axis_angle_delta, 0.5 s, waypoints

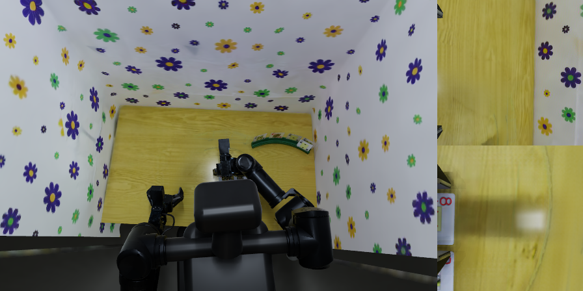R 314 -26 16, 7 0 -100, 0 -100 0, 71. L 244 223 149, 79 -11 -60, -12 -99 2, 107. Camera 20 12 1395, 30 -1 -95, -7 -100 -1

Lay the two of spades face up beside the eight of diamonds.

right position: 2.1 -11.3 4.5; rotation: 0.49 -0.31 -0.81 30.7; gripper: 7.0
